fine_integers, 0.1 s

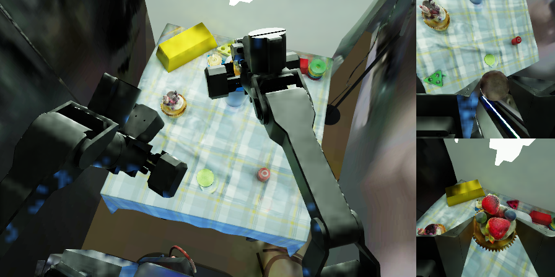R 538 28 170, 67 35 -65, 46 -89 0, 52. L 280 132 179, 21 -38 -90, -30 -90 31, 38. Camera 149 2 753, 33 9 -94, 26 -96 0
53786,2826,16974,-26155,-6302,-11967,5222,27967,13231,17907,27270,-3747,3834,3824

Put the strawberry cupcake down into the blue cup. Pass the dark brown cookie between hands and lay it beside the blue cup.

54194,4048,16518,-26065,-6415,-12000,3856,28094,13019,18886,27117,-3614,3469,2740
